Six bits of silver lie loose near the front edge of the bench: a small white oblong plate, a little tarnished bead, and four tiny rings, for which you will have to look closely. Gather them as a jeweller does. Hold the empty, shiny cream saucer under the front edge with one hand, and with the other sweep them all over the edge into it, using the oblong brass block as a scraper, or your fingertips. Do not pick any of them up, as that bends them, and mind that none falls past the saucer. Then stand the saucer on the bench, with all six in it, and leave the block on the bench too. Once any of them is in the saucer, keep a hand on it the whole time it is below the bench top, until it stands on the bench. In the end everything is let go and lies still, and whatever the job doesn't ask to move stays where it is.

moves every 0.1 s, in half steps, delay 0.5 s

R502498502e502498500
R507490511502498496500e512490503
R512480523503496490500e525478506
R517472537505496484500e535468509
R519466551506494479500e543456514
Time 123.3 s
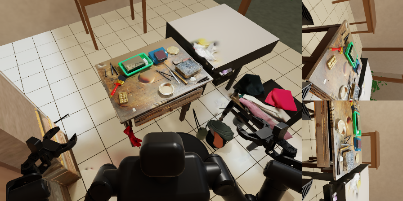C555 R617700358458529586590501544094e619738261 L402699346534525591594501465095e413728232

R518460563508490475500e550446520
R515458575508488473500e555434527
R510458587507488469500e557424535
R501460600507486467500e556414545
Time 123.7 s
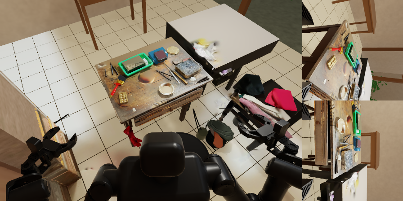C555 R619696362458529586589494545094e624734263 L402699346534525591594501465095e413728232

R488466612507484465500e553408555
R475476621505482463500e546402566
R461488628504480459500e537398575
R448504629504476457500e526398584
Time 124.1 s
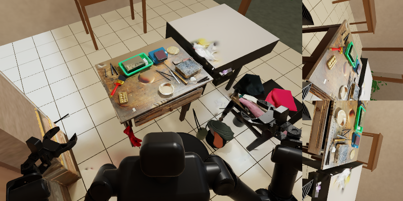C555 R622686377458532585582473550094e634721269 L402699346534525591594501465095e413728232

R431522629504474457500e512400591
R419540624504472457500e499404599
R406558615502468456500e485410604
R399576602502464456500e472420609
